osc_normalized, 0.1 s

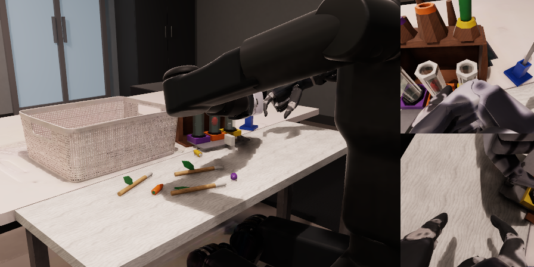R 420 -226 81, -25 63 -74, 93 36 0, 52, tips 6 86 172, 7 156 180, -12 101 122, -23 102 122, -37 101 124. L 497 -128 94, 84 -14 -52, -19 -98 -5, 41, tips 29 103 164, 31 167 168, 30 111 106, 50 114 101, 65 118 97. Camera -250 746 357, 69 -67 -28, -70 -72 0

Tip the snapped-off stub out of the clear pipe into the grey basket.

[0.000, 0.000, 0.000, 0.000, 0.000, 0.000, -0.26, 0.000, 0.000, 0.000, 0.000, 0.000, 0.000, 0.000, 0.000, 0.000, 0.000, 0.000, 0.000, 0.000, 0.000, 0.000, 0.027, -0.003, -0.001, 0.000, 0.000, 0.000, 0.05, 0.000, 0.000, 0.000, 0.000, 0.000, 0.000, 0.000, 0.000, 0.000, 0.000, 0.000, 0.000, 0.000, 0.000, 0.000]
